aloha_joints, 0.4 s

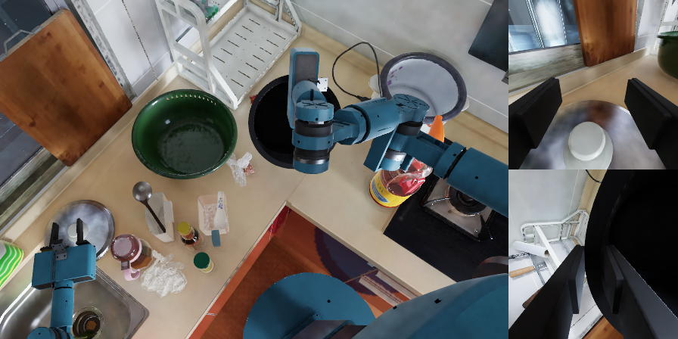R joints 164 -101 27 85 16 -132 1, 566 -221 402, 58 -42 -70, -57 40 -72, 16. L joints -103 -85 79 -70 -89 35 94, 688 427 101, 91 -39 -13, -40 -92 -4, 56. Camera 207 139 1074, 32 -22 -92, -56 -83 0
[-1.791, -1.487, 1.381, -1.221, -1.559, 0.608, 1.636, 0.77, 2.864, -1.762, 0.471, 1.486, 0.282, -2.304, 0.014, 0.22]

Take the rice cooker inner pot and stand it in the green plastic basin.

[-1.805, -1.384, 1.698, -1.567, -1.414, 0.608, 1.562, 0.78, 2.864, -1.762, 0.471, 1.486, 0.282, -2.304, 0.014, 0.00]
